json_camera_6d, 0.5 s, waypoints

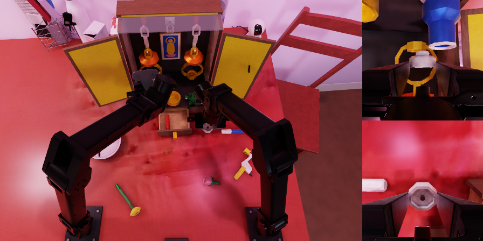R 107 28 909, -2 43 90, -100 1 -3, 40. L -116 -144 843, -21 -54 81, -97 19 -13, 40. Camera 861, 2 -43 -90
{"right": {"position": [0.107, 0.028, 0.909], "rotation": [0.025, 0.904, -0.426, -0.999, 0.013, -0.032], "gripper": 0.040}, "left": {"position": [-0.116, -0.144, 0.843], "rotation": [0.079, 0.818, 0.570, -0.974, 0.187, -0.132], "gripper": 0.040}}

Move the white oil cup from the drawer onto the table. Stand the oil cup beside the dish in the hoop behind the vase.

{"right": {"position": [0.107, 0.030, 0.912], "rotation": [0.025, 0.905, -0.425, -0.999, 0.012, -0.032], "gripper": 0.000}, "left": {"position": [-0.111, -0.147, 0.844], "rotation": [0.093, 0.812, 0.576, -0.976, 0.188, -0.107], "gripper": 0.000}}
